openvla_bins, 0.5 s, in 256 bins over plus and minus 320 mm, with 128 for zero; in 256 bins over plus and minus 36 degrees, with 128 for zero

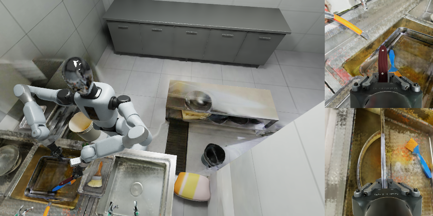R -820 429 1270, 25 85 46, -7 49 -87, 13. L -617 483 1067, -59 69 41, -52 -72 46, 22. Camera 1266, 0 -54 -84

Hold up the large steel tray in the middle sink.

127 106 108 121 129 128 0 186 138 123 125 100 79 0
